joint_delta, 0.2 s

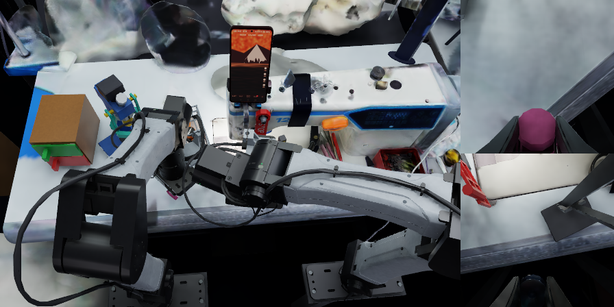R joints 64 81 67 -68 22 73, 169 -3 158, 39 -6 -92, -17 -99 0, 20. L joints -13 87 53 -59 -1 36, 226 162 63, -5 2 -100, -75 -66 2, 26. Camera -105 65 826, 47 -4 -88, -8 -100 0

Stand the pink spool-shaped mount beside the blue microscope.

R500500500500500500498 L487552502494453456497
